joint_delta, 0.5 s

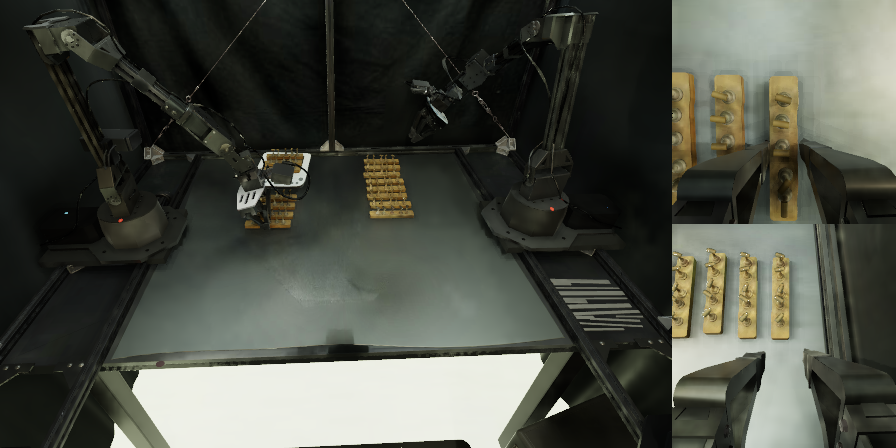R joints -77 12 22 48 54 -103, 363 -251 89, 2 64 -77, 100 -3 0, 27. L joints 8 -4 53 -6 24 18, 42 173 18, 0 -32 -95, -100 2 -1, 22. Camera -696 24 588, 79 -3 -62, -4 -100 -1

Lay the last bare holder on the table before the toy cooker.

R500500500500500500499 L503508502489490516515
